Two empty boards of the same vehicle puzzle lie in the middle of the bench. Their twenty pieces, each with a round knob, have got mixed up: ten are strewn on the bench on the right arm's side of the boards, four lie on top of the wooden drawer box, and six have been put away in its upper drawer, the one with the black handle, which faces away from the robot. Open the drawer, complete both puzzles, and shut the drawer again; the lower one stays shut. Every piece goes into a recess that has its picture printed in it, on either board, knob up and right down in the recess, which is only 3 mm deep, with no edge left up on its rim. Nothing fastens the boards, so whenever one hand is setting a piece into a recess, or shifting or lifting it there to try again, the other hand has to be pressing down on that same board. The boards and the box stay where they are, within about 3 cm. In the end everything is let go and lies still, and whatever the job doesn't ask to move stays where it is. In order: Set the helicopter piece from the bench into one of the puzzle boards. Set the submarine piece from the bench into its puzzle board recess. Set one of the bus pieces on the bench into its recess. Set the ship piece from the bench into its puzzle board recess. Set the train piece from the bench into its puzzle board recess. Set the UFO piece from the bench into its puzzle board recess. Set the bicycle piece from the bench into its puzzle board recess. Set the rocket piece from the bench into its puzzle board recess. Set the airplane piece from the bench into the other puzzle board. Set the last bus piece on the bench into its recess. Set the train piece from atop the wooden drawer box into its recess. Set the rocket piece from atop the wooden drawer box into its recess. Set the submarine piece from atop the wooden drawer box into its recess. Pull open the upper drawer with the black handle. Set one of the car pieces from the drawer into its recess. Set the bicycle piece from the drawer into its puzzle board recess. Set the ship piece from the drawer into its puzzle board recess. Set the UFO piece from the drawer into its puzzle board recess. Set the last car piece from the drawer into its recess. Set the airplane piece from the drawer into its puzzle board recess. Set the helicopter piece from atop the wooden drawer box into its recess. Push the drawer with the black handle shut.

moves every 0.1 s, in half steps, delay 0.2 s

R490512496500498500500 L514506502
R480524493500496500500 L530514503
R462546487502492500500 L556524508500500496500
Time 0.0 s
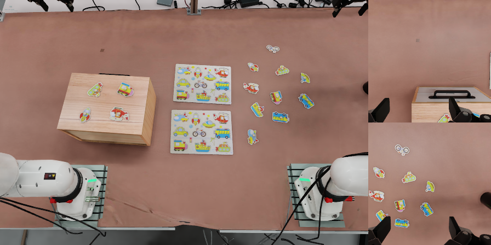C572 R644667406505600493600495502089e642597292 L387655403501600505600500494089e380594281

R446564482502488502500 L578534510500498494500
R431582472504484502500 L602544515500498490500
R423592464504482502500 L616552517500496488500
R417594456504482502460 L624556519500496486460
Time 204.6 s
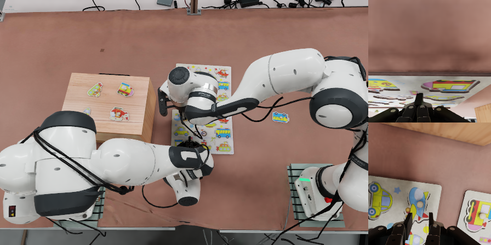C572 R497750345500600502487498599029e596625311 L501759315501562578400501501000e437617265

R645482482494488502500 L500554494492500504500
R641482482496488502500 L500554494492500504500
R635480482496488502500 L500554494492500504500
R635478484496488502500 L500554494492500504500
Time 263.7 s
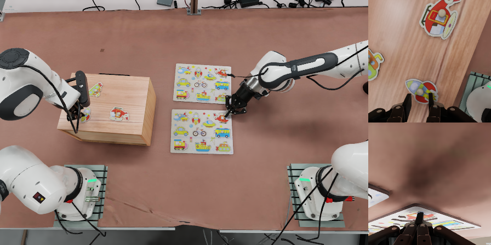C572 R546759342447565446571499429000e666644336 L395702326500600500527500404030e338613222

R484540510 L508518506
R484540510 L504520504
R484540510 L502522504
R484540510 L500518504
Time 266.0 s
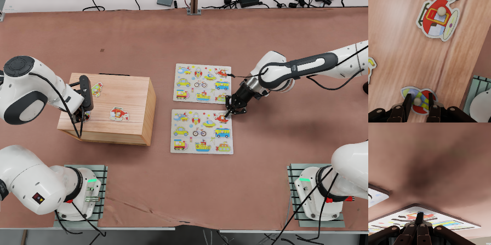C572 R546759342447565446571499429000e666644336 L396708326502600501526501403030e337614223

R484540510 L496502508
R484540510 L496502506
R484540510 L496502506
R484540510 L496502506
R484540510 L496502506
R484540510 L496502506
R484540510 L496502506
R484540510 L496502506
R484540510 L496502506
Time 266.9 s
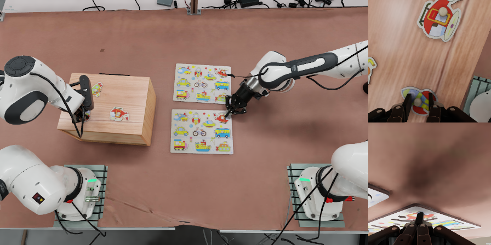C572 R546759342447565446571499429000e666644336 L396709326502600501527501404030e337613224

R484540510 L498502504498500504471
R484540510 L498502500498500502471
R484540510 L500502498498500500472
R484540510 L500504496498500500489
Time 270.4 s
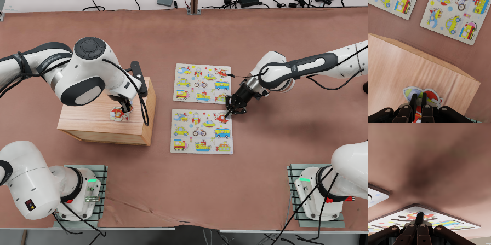C572 R546759342447565446571499429000e666644336 L444699332499600502535503406012e361594253

R484540510 L639486520496490496490
R484540510 L639488520496490496490
R484540510 L639488522496492496490
R484540510 L635502522496492496490
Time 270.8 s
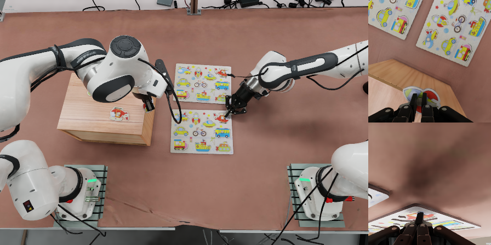C572 R546759342447565446571499429000e666644336 L466700335498600502538503408012e378592264

R484540510 L631514522496490496490
R484540510 L617538521496490496490
R484540510 L606558519496490494490
R484540510 L588576518496490494490
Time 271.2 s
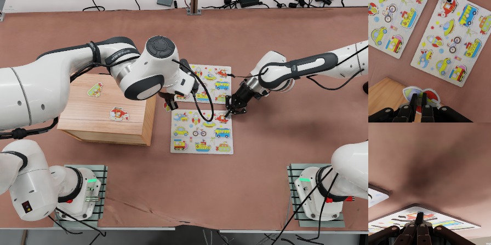C572 R546759342447565446571499429000e666644336 L485706337498600502541503409012e395594272

R484540510 L574586516496490494490
R484540510 L564588516496490494490
R484540510 L562586516498490494490
R484540510 L562586516498488494490
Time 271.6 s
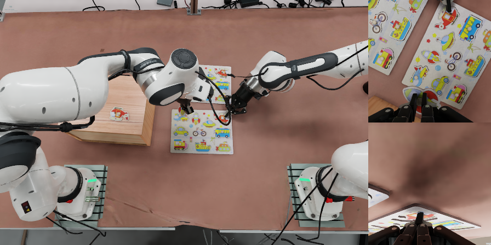C572 R546759342447565446571499429000e666644336 L496721338498600502543503410012e408599278

R484540510 L564584516498488494490e563550546
R484540510 L558578516498490494490e555550544
R484540510 L551570519498490494490
R484540510 L537552527500492496490
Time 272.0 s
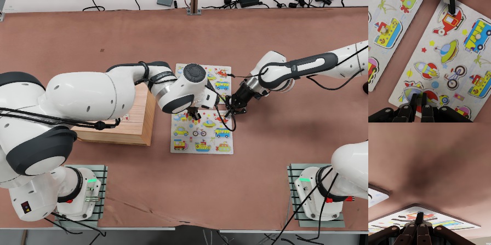C572 R546759342447565446571499429000e666644336 L504742337498600501547502412012e421608285

R484540510 L527538529500492496490
R484540510 L519520529502494496490
R484540510 L515508526502494494490
R484540510 L511494524502496494490
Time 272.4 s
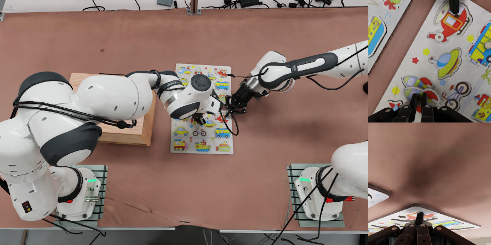C572 R546759342447565446571499429000e666644336 L508754337498600500549501413012e429615289

R484540510 L509486522502496494490
R484540510 L507476522500496494490
R484540510 L507476520
R484540510 L505476520
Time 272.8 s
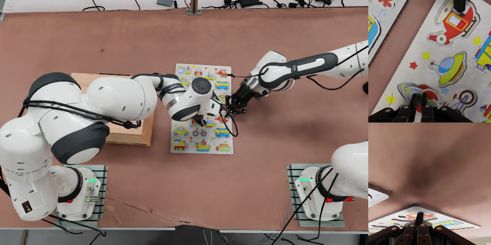C572 R546759342447565446571499429000e666644336 L509759338498600501550501413012e431618290

R484540510 L505476520
R484540510 L505476520
R484542510 L505476520
R484542510 L505476520
R484542510 L505476518
R484542510 L506478512
R484542510 L504480504
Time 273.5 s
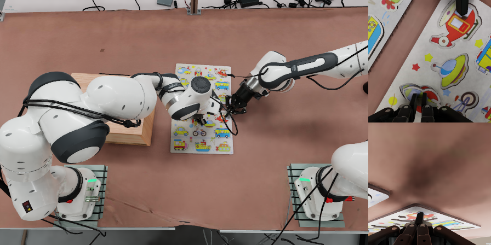C572 R546759342447565446571499429000e666644336 L509759340500600501551501414012e431618291

R484542510 L502484498
R484542510 L500486494
R484542510 L498486496
R484542510 L498486496
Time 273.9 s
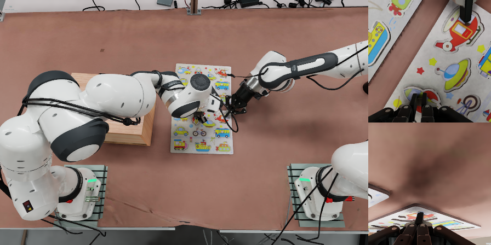C572 R546759342447565446571499429000e666644336 L510758341501600501551501414012e430618292

R484540510 L498486496
R484540510 L498486496
R484540510 L498486496
R484540510 L498486496
R484540510 L498488496
R484540510 L496488496
R484540510 L494490496
R484540510 L494492496
R484540510 L494492494
R484540510 L494492494
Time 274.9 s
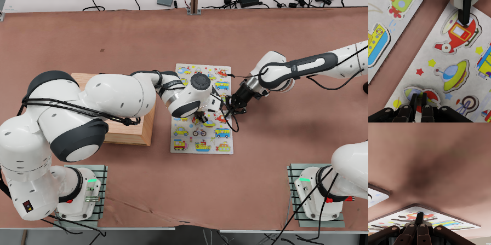C572 R546759342447565446571499429000e666644336 L511757341501600501551500414012e430618291

R484540510 L494492494
R484540510 L492492496
R484540510 L492492496
R484540510 L492494496
R484540510 L492494496
R484540510 L492496494
R484540510 L492496494
R484540510 L492496494
R484540510 L492496496
R484540510 L492496496
R484540510 L492496496
R484540510 L492496496
R484540510 L492496496
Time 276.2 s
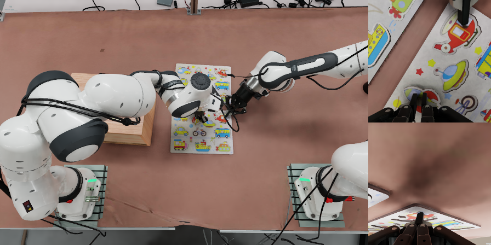C572 R546759342447565446571499429000e666644336 L510757341501600501552500414012e430618291

R484540510 L492496496
R484540510 L492496496
R484540510 L494496496
R484540510 L494498496
R484540510 L494498498
R484540510 L494500498
R484540510 L494500498
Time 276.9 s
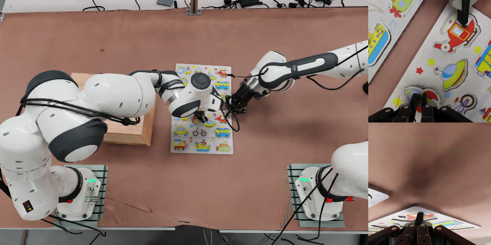C572 R546759342447565446571499429000e666644336 L510756341501600501552500414012e430618291

R484540510 L494504498502502502490
R484540510 L492508498502500504490
R484540510 L492512498
R484540510 L494514500
R484540510 L498514502
R484540510 L498514502
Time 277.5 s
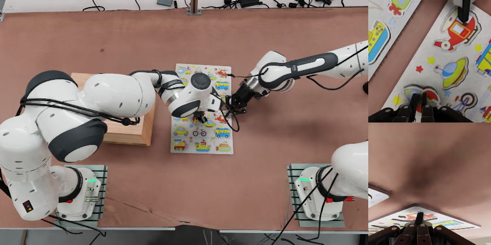C572 R546759342447565446571499429000e666644336 L509757340500600500552500414012e430618291

R484540510 L500512504
R484540510 L500514504
R484540510 L502514504
R484540510 L502514504
R484538510 L502514504
R484538510 L502516504
R484538510 L502516504
R484538510 L504516506
R484538510 L504516506
R484538510 L504516508
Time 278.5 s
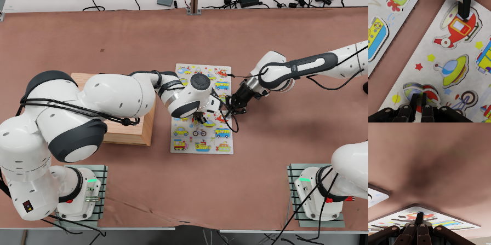C572 R546759342447565446571499429000e666644336 L509757340499600500552500414012e430618291

R484538510 L504516508
R484538510 L506518508
R484538510 L506520508
R484538510 L506520508
R484538510 L506520508
R484538510 L506520508
R484538510 L508520508
R484538510 L508516510
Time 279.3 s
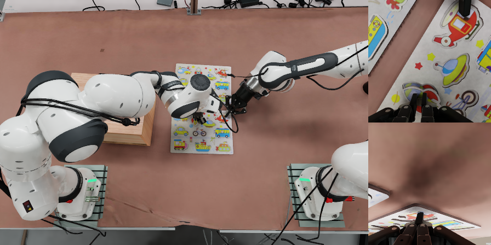C572 R546759342447565446571499429000e666644336 L508758339499600499552500414012e430618291

R484538510 L508514510
R484538510 L508510512
R484538510 L508508512
R484538510 L508508512
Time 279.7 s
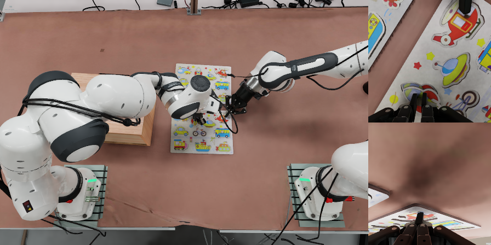C572 R546759342447565446571499429000e666644336 L508759339499600499551500414012e431618291

R484538510 L508508512
R484538510 L508508510
R484538510 L508508508
R484538510 L506508506
R484538510 L506508506
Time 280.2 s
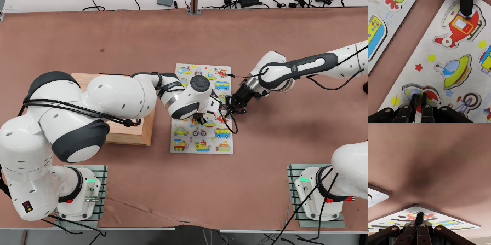C572 R546759342447565446571499429000e666644336 L509759340499600501551501414012e431619291

R484538510 L506508506
R484538510 L506508506
R484538510 L504508506
R484538510 L506508506
R484538510 L504508506
R484538510 L504508506
R484540510 L504508506
R484540510 L504506504
R484540510 L504506504
R484540510 L504508504
R484540510 L504506504
R484540510 L504502504
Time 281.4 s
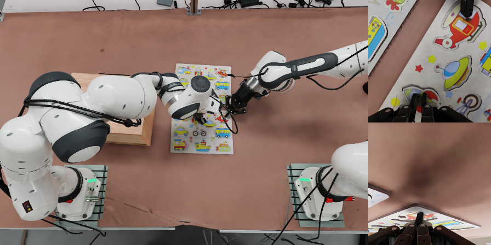C572 R546759342447565446571499429000e666644336 L509760340499600501552501414012e431619291

R484540510 L502502504
R484540510
R484540510
R484540510 L500502502502500500518
R484540510 L500502502500500500518
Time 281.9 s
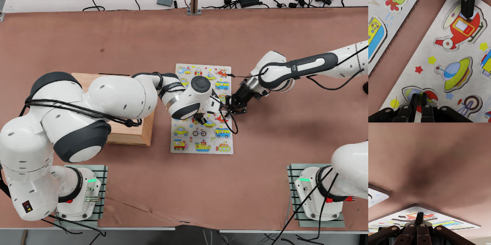C572 R546759342447565446571499429000e666644336 L509760340499600501552501414012e431619291

R484540510 L500502500500500500518
R484540510 L500502500500500500507
R484540510
R484540510
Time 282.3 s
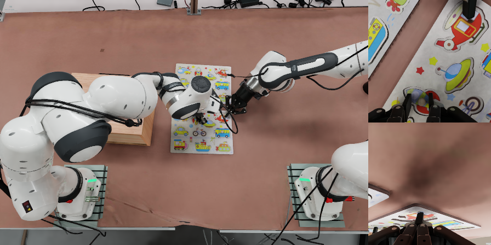C572 R546759342447565446571499429000e666644336 L509760341499600502552502414030e432619291

R484540510
R484540510
R484540510
R484540510
R484542510
R484542510
R484542510
R484542510 L500484498
R484542510 L500468498500502500500
R484542510 L496436498500508500500
R484542510 L490408498500512502500
R484542510 L474374497498518502500
R484542510 L460348495496524502500
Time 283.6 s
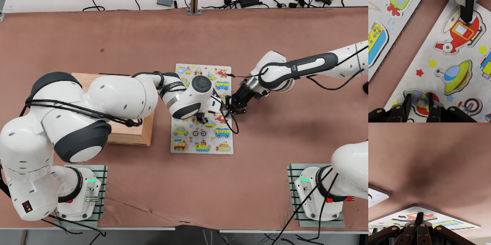C572 R546759342447565446571499429000e666644336 L511758342500600503551502414030e431619291

R484542510 L444336494496528502500
R484542510 L428336492496530502500
R484540510 L414342490496530502500
R484540510 L408350485496530502500
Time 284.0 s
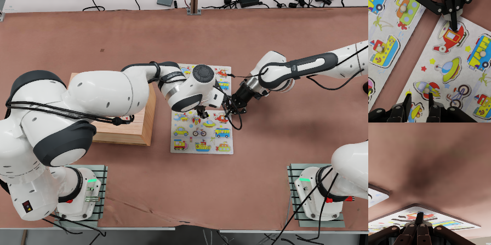C572 R546759342447565446571499429000e666644336 L509738344500600503542503409030e423610287

R484540510 L408354483496530500500
R484540510 L408356483496530500500
R484540510 L400366483496530500500
R484540510 L390374483494530500500
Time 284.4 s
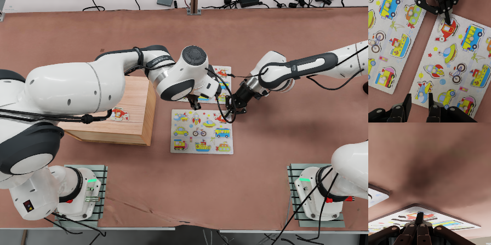C572 R546759342447565446571499429000e666644336 L502720345500600503532503405030e412602282

R484540510 L372396484494530500500
R484540510 L356416486494530500500
R484540510 L344444486496530500500
R484540510 L336464483496530500500
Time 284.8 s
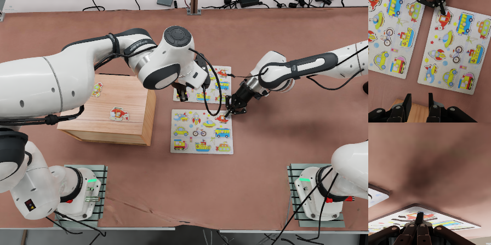C572 R546759342447565446571499429000e666644336 L488702347499600503519503402030e399596276

R484540510 L334478481496532500500
R484540510 L332482481496532500500
R484540510 L334482483496532498500
R484540510 L336482483496530498500
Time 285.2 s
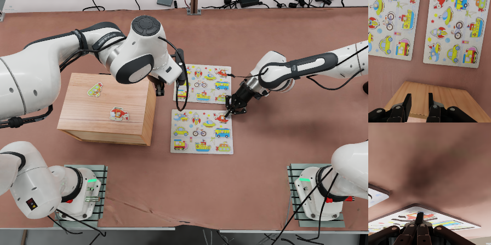C572 R546759342447565446571499429000e666644336 L468699349499600502506502400030e387593269

R484540510 L338482481498530496500e404498413
R484540510 L341482480498530496500e408504411
R484540510 L343482480498532498500
R484540510 L345482478498532498500
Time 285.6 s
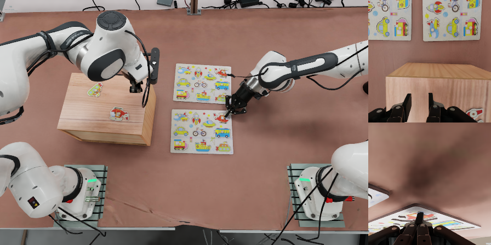C572 R546759342447565446571499429000e666644336 L449698352499600501496501400030e377592264

R484540510 L347482478498532498500
R484540510 L349484478498532496500
R484538510 L363488476498530496500
R484538510 L375492474498528496500
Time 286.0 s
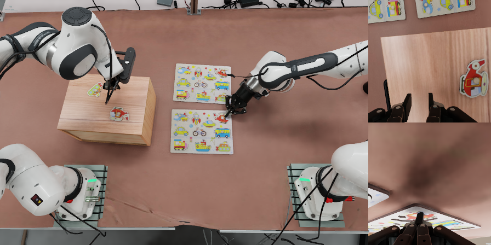C572 R546759342447565446571499429000e666644336 L425697354498600501482500402030e368592255

R484538510 L397500471498524496500
R484538510 L415508472498522496500
R484538510 L439518470498520496500
R484538510 L455524471498518496500
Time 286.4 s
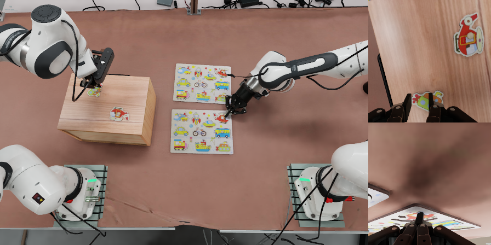C572 R546759342447565446571499429000e666644336 L408697355498600501473500404030e362594251

R484538510 L475524471500514496500
R484538510 L485520476502512496500
R484538510 L491514478502510496500
R484538510 L491510478502510494500
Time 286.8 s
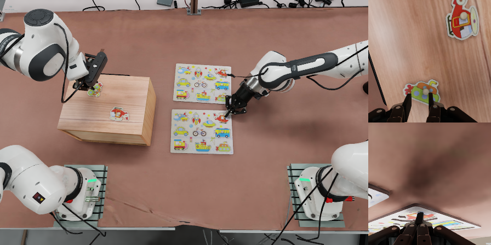C572 R546759342447565446571499429000e666644336 L404701354498600499469499405030e361594250

R484538510 L491504480502508494500
R484538510 L491502482500508496500
R484538510 L491498482500508496500
R484538510 L491498482500508496500
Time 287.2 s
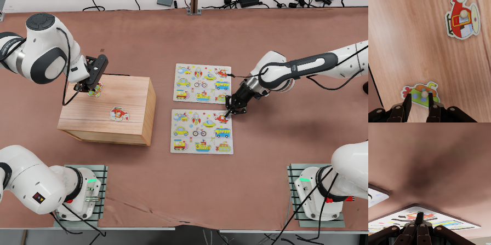C572 R546759342447565446571499429000e666644336 L404703354498600500469499405030e361594250

R484538510 L491498482500508496500
R484538510 L491498482500508496500
R484538510 L491498482500508496500
R484538510 L491498482500508496500
R484538510 L493498482500506496500
R484538510 L496496484502504496500
R484538510 L500494486
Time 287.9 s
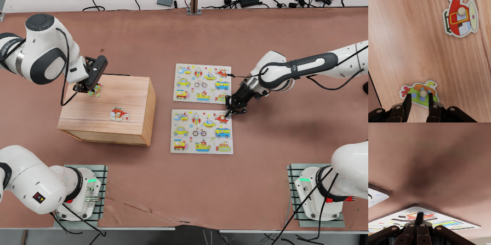C572 R546759342447565446571499429000e666644336 L403703354498600499467499406030e360594249

R484538510 L504494490
R484538510 L504494492
R484538510 L504496494
R484538510 L504496496
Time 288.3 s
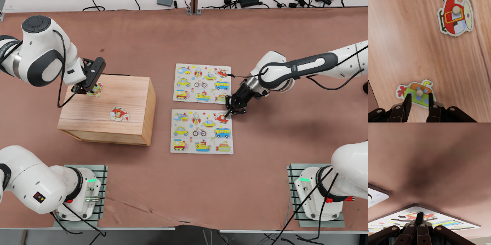C572 R546759342447565446571499429000e666644336 L402703352499600500466499406030e359595248

R484538510 L502496496
R484538510 L504496496
R484538510 L504496496
R484538510 L504496496
R484538510 L502496496
R484538510 L504496496
R484538510 L502496496
R484538510 L502496496
R484538510 L502496496
R484538510 L502498496
R484538510 L506504500
R484538510 L510512502
R484538510 L510512502
R484538510 L508516502
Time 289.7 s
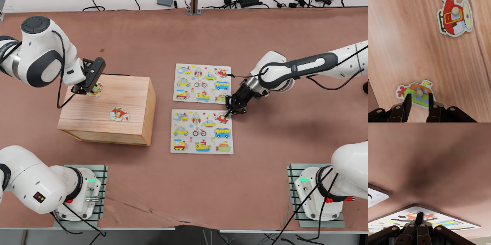C572 R546759342447565446571499429000e666644336 L403703352500600501465500406030e359595247

R484538510 L506520502
R484538510 L504516502
R484538510 L504518504
R484538510 L502518504
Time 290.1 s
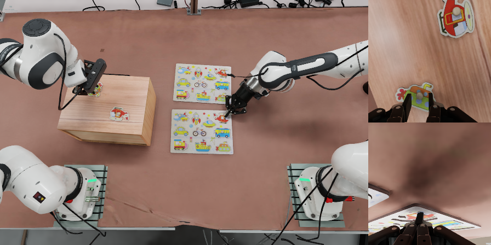C572 R546759342447565446571499429000e666644336 L403705352500600501465501406030e359595247

R484538510 L502520506
R484538510 L502520506
R484538510 L500520508
R484538510 L500518508
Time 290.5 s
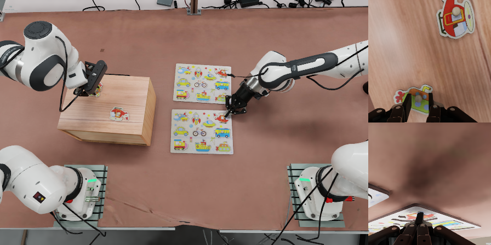C572 R546759342447565446571499429000e666644336 L403706351501600501465502406030e359595247

R484538510 L500518510
R484538510 L500516510
R484538510 L500516510
R484538510 L498514510
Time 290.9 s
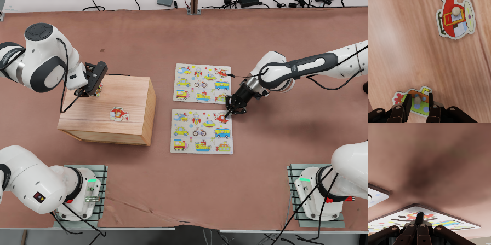C572 R546759342447565446571499429000e666644336 L404707351501600502465502406030e359595247

R484538510 L498514510
R484538510 L498514512
R484538510 L498514512
R484538510 L500514512
R484538510 L500514510
R484538510 L500514510
R484540510 L500514510
R484538510 L500514510
R484540510 L500514512
R484540510 L500512510
R484540510 L500508510
R484540510 L500502510
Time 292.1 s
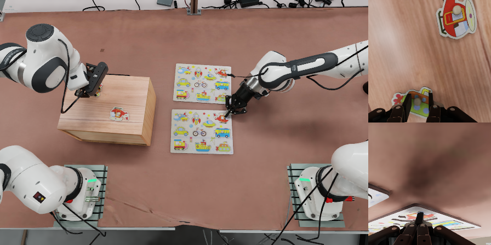C572 R546759342447565446571499429000e666644336 L404708351500600501465501406030e360595248

R484540510 L500500508
R484540510 L500500508
R484540510 L500500508
R484540510 L500500508
R484540510 L500500508
R484540510 L500500508
R484540510 L500500508
R484540510 L500500506
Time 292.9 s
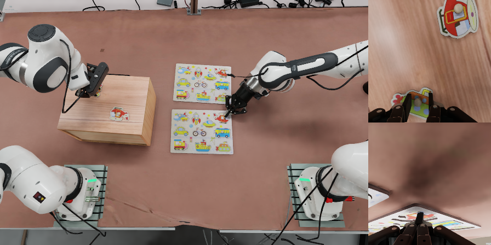C572 R546759342447565446571499429000e666644336 L403708352500600501465501406030e360594249

R484540510
R484540510
R484540510 L502500496
R484540510 L502500494
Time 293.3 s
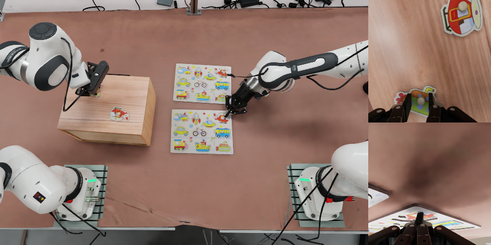C572 R546759342447565446571499429000e666644336 L403708353499600501465501406030e361594250

R484540510 L502500494498500498471
R484540510 L502500494498500498471
R484540510 L502500494498500498472
R484540510 L500502494498502500488
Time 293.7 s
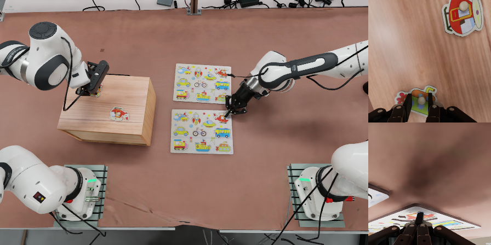C572 R546759342447565446571499429000e666644336 L403708353500600501466501406013e361594250

R484540510 L500502494498502500488
R484540510 L500502494498502500488
R484540510 L500502494
R484540510 L500502494
R484540510 L500502494
R484540510 L500502494
R484540510 L500502494
R484540510 L500502494
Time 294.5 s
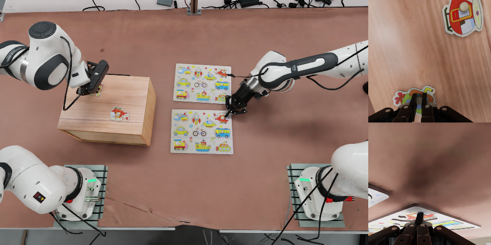C572 R546759342447565446571499429000e666644336 L403708353500600501466501406013e361594250

R484540510 L500502494
R484540510 L500502494
R484540510 L502502496
R484540510 L502502496
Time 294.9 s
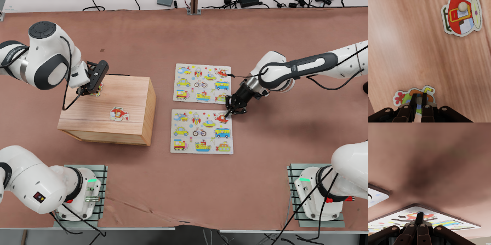C572 R546759342447565446571499429000e666644336 L403708353500600500465500406013e361594250

R484540510 L502502496
R484540510 L502502496
R484540510 L502502496
R484540510 L502486496
R484540510 L502470496
R484540510 L512442494500490500490
R484540510 L526416495504478498490
R484540510 L562408488506464498490
R484540510 L593410477508454498490
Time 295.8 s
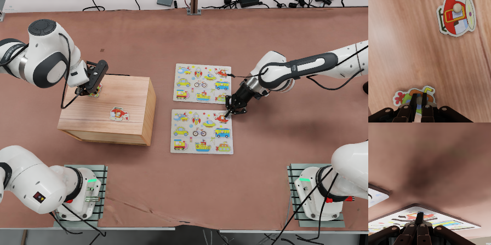C572 R546759342447565446571499429000e666644336 L403707351499600497467497406013e362594250

R484540510 L617434465510448498490
R484540510 L627458462510446500490
R484540510 L629476460508444500490
R484540510 L627484462508442500490
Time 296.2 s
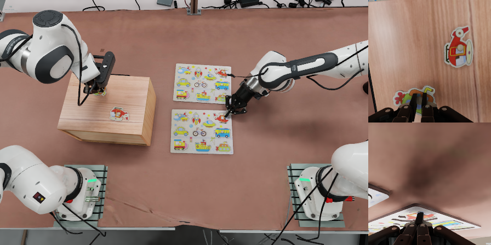C572 R546759342447565446571499429000e666644336 L418697347500600497489497401013e363594248

R484540510 L627490468506442500490
R484540510 L629494476506442500490
R484540510 L633496480506444500490
R484540510 L637498482508444500490
